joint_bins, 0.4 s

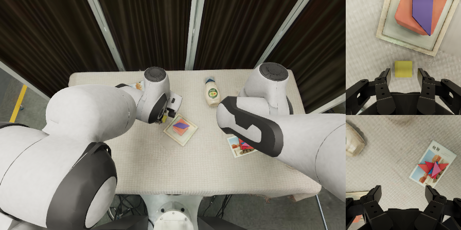R joints -1 2 1 -142 0 144 -3, 473 -254 148, -1 0 -100, -67 -74 0, 75. L joints -19 30 -1 -120 1 150 43, 542 49 39, 0 0 -100, -94 33 0, 47. Camera 183 -17 866, 40 2 -92, 1 -100 -1

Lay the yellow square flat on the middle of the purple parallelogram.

128 128 128 128 128 128 128 224 128 129 128 128 128 129 128 142
